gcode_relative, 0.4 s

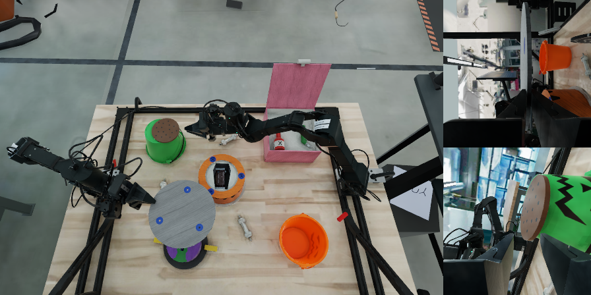R 192 138 155, 1 99 -12, 24 -12 -96, 25. L -90 215 238, -34 -94 0, 0 0 -100, 4. Camera -254 5 919, 44 1 -90, -1 -100 -2

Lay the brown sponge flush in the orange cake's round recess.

T1 G91 G1 X5.4 Y4.5 Z-5.5 A2.8 B6.0 C-0.2 S25.2
T2 G91 G1 X0.0 Y0.0 Z0.0 A0.0 B0.0 C0.0 S0.0
